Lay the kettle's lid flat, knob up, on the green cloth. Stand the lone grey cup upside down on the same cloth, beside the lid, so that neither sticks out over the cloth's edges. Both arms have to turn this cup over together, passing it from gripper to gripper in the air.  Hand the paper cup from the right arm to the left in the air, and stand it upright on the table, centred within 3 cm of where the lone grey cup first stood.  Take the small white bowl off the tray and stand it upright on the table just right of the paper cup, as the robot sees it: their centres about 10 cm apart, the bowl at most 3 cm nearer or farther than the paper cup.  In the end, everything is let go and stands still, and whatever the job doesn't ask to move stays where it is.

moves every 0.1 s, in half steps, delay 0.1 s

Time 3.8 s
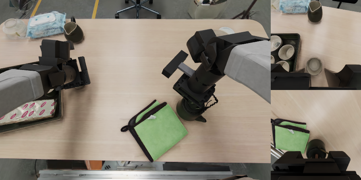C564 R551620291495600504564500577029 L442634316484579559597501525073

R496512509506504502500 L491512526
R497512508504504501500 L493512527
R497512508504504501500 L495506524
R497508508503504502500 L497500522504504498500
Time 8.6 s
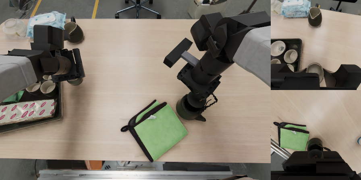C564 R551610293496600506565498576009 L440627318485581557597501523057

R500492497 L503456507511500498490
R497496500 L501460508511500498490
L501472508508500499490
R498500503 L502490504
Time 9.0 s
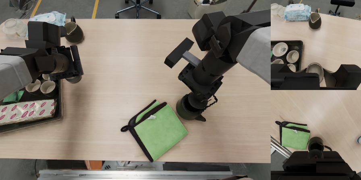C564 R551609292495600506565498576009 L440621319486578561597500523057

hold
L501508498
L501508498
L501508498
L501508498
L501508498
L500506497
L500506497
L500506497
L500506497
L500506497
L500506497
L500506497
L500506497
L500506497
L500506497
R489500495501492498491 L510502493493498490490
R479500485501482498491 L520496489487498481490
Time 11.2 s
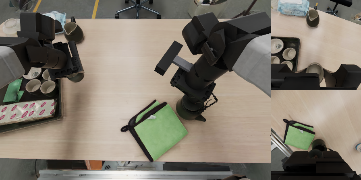C564 R543606289493599509550496587009 L445618317498584554595485526057

R446556435492440494491 L578462462462496429490
R454594440492446494491 L580464456461496428490
R473616461493464495491 L578462455461496428490
R482616484497478498491 L576458458462496429490
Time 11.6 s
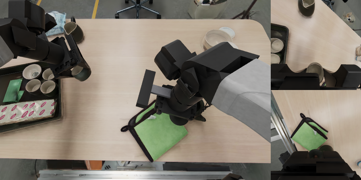C564 R533616276493600503518499598009 L457612313529587540584457534057

R487594505502490501491 L565460470470496439490
R486584510502492501491 L553464477477498449490
R489578505500494500491 L535472488487498466490
R494578498497494498491 L521478498492500480490
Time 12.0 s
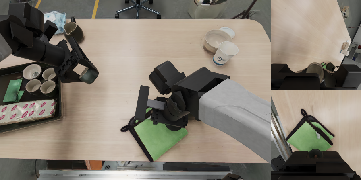C564 R532625277491599505515496599009 L465608308548583530572444541057

R497562493495496497491 L510484503498500489490
R499546492493496495491 L504488505499500494490
R500534490493496495491 L503490507
R503530485492496494491 L500490507
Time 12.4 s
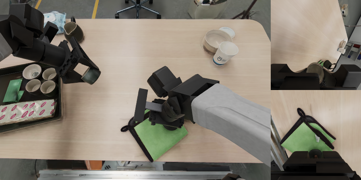C564 R531630279490599508514494599009 L467607307552581527568441543057

R506530482490498493491 L500492507
R507530480490498493491 L499496504
R508526481490498493491
R506516487493498495491
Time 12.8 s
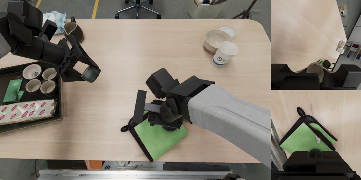C564 R531633277491599505513496599009 L467606308553580528568440543057

R502506497
hold
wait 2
R501502498498500499514
R501502498498500499510
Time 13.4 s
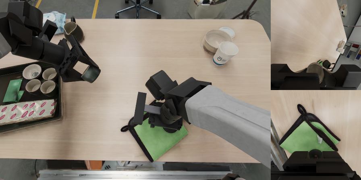C564 R531634277492600504513497599009 L467606308553580528568440543057

R501500498500500500509
hold
hold
hold
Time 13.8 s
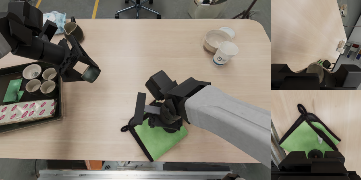C564 R531634277492600503512497599017 L467606308553580528568440543057

hold
R500472497
R498446499500504503500
R485414507498514520500
R470386515498524540500
R457382523499532556500
R456394520496540564500
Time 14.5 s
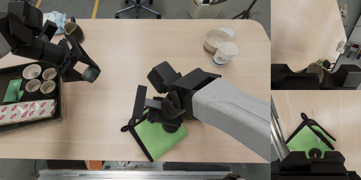C564 R528623280479598505519499598017 L467606308553580528568440543057

R453412511490540566500 L511494495495498489490
R450416508487540570500 L523486492491498479490
R444410517491540572540 L538476485484498464490
R436400528498542575540 L547472479478498455490
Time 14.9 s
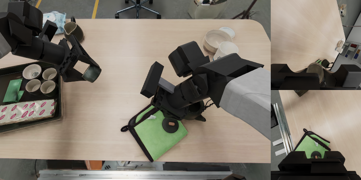C564 R524616281456590505534512593024 L469604308557578527565438544057

R433396536502542577540 L553468474474498447490
R435396540502542577521 L555466471471496445490
R440404533500542576508 L558468467469496444490
R442406533497542576500 L559472466469498444490
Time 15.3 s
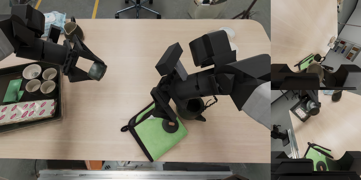C564 R517605286430570515546527585073 L476598306573565521548430552057

R443402535497542576500 L558468470472498443490
R445392542499542578500 L557462475477498442490
R448388546503542576500 L562456475480498442490
R453384545503540576500 L562448475483498441490
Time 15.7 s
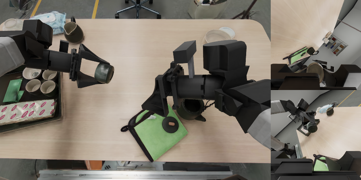C564 R510598289416546529550547572073 L483596302587547514527431567057

R461392541505534565500 L553440477490500449490
R469398537506528553500 L544430482496500453490
R480414528508520537500 L529436491506500467490
R491430520510516524500 L516450492511502478490
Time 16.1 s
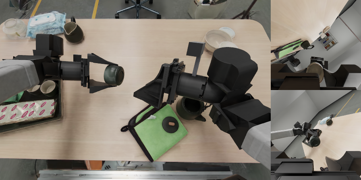C564 R505590293412524540546562564073 L490592299595528512509436577057

R500448514508512516500 L509460491514502488490
R503462510506510509500 L506470487512504494490
R503470507504510508500 L506480482511504495490
R503474507504508505500 L505482479510504497490
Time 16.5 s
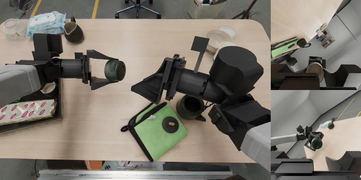C564 R504586294412517543544564564073 L491589301597522514504435576057

R504476505504508505500 L506486482508504496490
R502486504503504502500 L505490486506502499490
R502494504 L503498495
hold
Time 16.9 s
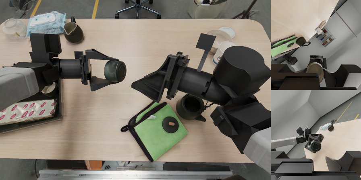C564 R505583295413514546544563564073 L492586298597520513504432573057

L500506500
L500506500
L500504500
hold
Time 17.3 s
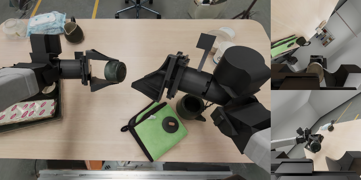C564 R505583295413514546544563564073 L492586298597520513504432573057

hold
R480502511
R461504521
R445506529
R445502537
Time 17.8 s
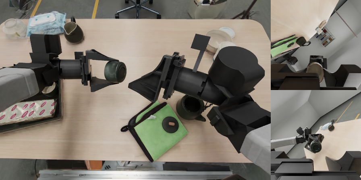C564 R500585295412516544544564564073 L492586298597520513504432573057

R463492535503504502500
R468486534505506503500
R470486532505504503500
R468490528
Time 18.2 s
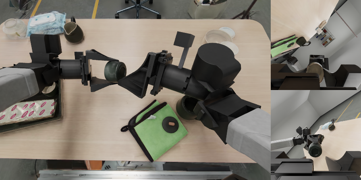C564 R495586298412516545544563563073 L492586298597520513504432573057

R474492523
R478492521
R478492521
R476492520
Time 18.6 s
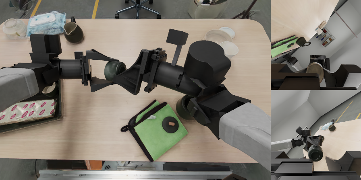C564 R492586301412516546544563564073 L492587298597521513504432573057

R476494520
R476496520
R480494518
R485494514
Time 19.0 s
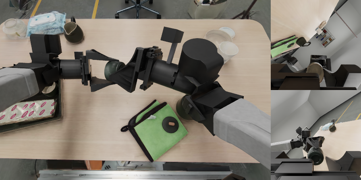C564 R490586302412516546544563564073 L492587298597521513504432573057

R489492512
R490492510
R490494510
R490494510
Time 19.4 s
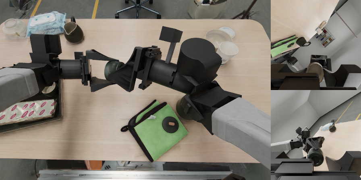C564 R489586302413515546545563564073 L492587298597521513504432573057

R493496507
R497498505
hold
R499500502499500502474
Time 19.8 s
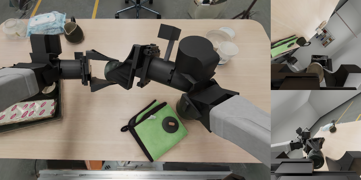C564 R488585303413515546544563564073 L492587298597521513504432573057

R500500500499500502474
R500500500500500500487
R500500500500500500491
R500500500500500500491
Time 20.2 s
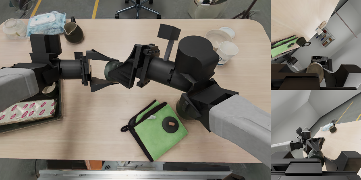C564 R488585303412514546544563564057 L492587298597521513504432573057

R500500500500500500491
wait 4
L500500500500502500518
L500500500500502500518
L500500500500502500514
hold
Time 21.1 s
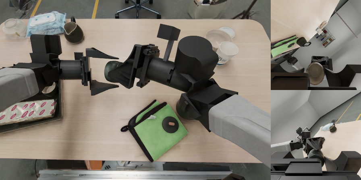C564 R488585303412515546544563564057 L492587298597521513505432573076

L500496503
L499496504
L500496503
L500498503
